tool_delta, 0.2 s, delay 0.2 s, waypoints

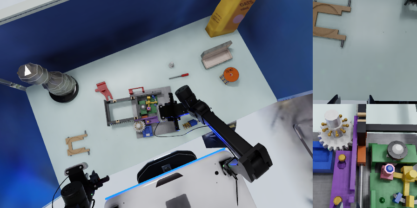R 23 875 82, -71 69 -14, -17 3 99, 12. L -265 774 -165, -16 89 44, 93 0 36, 28. Camera 968, 0 99 15, 100 0 0

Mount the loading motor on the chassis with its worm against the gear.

R493496493500501499527 L499500500500500500499
